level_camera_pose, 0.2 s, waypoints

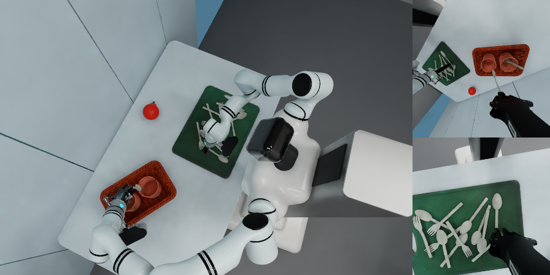R 7 1267 325, -6 100 4, -57 0 -82, 17. L -299 1007 107, -11 84 54, -88 18 -45, 1. Camera 1312, 0 96 29, 100 0 0
R502817331494600504443500418017 L425752277489584554412518455001

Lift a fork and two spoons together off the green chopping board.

R502817331494600504443500418016 L427759277490584553413518455000
